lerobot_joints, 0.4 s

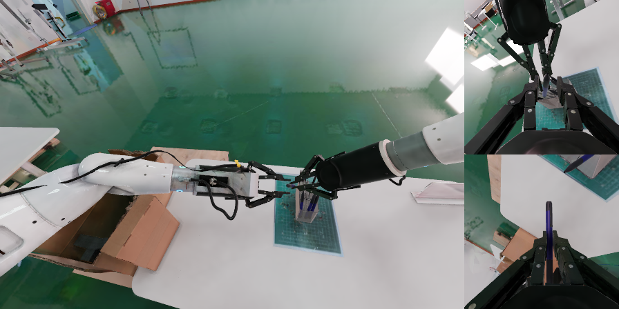R joints 116 -66 -99 37 -46 -73 150, 510 -33 237, 11 62 -78, -82 -39 -42, 9. L joints -78 40 63 -76 45 47 25, 475 -3 277, 32 -86 -39, -86 -9 -51, 28. Camera 215 21 707, 61 26 -75, 25 -96 -12
{"right_j1.pos": 115.6, "right_j2.pos": -65.5, "right_j3.pos": -98.9, "right_j4.pos": 36.9, "right_j5.pos": -46.0, "right_j6.pos": -72.5, "right_j7.pos": 149.8, "right_grip.pos": 10, "left_j1.pos": -77.9, "left_j2.pos": 40.3, "left_j3.pos": 62.6, "left_j4.pos": -76.1, "left_j5.pos": 45.4, "left_j6.pos": 46.8, "left_j7.pos": 25.2, "left_grip.pos": 30}

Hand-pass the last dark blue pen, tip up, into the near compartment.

{"right_j1.pos": 115.6, "right_j2.pos": -65.5, "right_j3.pos": -98.9, "right_j4.pos": 37.0, "right_j5.pos": -46.0, "right_j6.pos": -72.5, "right_j7.pos": 149.8, "right_grip.pos": 0, "left_j1.pos": -78.0, "left_j2.pos": 41.1, "left_j3.pos": 62.7, "left_j4.pos": -75.7, "left_j5.pos": 45.6, "left_j6.pos": 46.3, "left_j7.pos": 25.4, "left_grip.pos": 0}
